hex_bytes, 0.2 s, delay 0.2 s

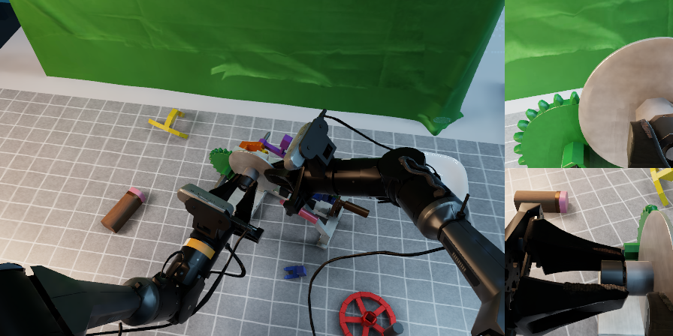R 38 520 358, -76 50 41, 47 0 88, 5. L -15 543 344, 48 2 88, 88 5 -48, 26. Camera 661, 0 82 58, 100 0 0

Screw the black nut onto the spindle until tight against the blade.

800800800800800800FFF8008057F98007F6C70CF7
